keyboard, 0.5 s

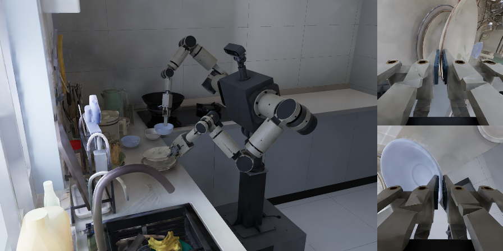R -139 687 1916, -7 95 -30, 21 31 93, 5. L -93 728 1539, -49 70 52, -53 -71 45, 5. Base. Camera 832, 0 34 94, 100 0 0

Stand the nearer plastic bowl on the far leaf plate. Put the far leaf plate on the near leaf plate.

R> x5 L> f7 w6 e1 x5 B 0 0 -0.2
